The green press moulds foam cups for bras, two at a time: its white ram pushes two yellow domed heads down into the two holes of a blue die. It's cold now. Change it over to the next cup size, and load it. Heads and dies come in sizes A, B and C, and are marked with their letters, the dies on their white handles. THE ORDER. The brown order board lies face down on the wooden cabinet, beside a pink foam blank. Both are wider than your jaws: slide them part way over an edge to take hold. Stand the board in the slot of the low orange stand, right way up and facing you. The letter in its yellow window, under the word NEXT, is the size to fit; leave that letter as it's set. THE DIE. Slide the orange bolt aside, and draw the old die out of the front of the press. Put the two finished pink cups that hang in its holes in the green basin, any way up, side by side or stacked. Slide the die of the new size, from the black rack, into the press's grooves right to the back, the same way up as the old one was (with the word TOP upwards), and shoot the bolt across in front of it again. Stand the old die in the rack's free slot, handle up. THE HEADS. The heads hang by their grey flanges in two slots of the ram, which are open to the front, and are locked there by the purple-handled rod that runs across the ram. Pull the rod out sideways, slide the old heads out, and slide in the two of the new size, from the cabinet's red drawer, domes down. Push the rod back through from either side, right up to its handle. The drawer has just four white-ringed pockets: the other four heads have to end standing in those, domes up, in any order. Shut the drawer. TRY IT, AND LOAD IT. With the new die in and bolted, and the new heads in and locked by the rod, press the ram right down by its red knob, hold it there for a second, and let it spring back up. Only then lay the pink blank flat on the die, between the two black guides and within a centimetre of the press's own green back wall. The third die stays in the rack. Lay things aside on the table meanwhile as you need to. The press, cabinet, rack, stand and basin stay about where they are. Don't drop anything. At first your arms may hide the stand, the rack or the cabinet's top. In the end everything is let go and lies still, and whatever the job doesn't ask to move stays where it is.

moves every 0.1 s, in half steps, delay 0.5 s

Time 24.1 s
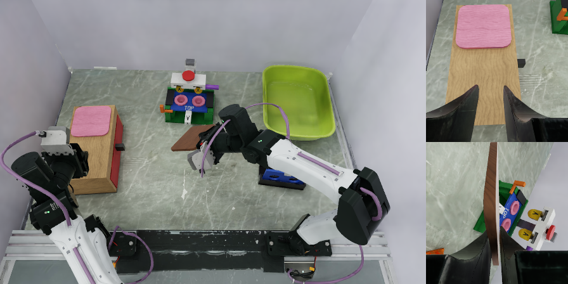C559 R500687365426560528457424550008 L413683349496534594600498505031

R602528523463534459493
R604524522466534459493
R604524518466536459493
R604524515465536458493
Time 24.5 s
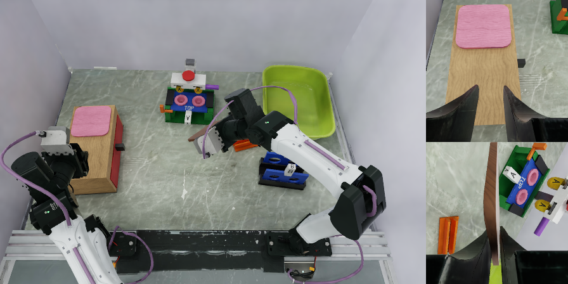C559 R514686373444576532456440566008 L413683349496534594600498505031

R600526515463534459493
R598526512464534460493
R576522497472524470493
R560528489471520473493
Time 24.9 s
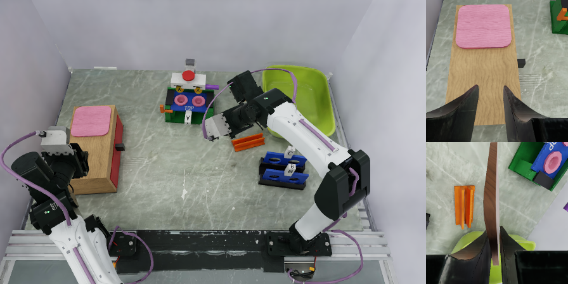C559 R525688380462588529458455579008 L413683349496534594600498505031

R548530487471516477493
R534526491476514481493
R525532488478510485493
R523530483480508488493
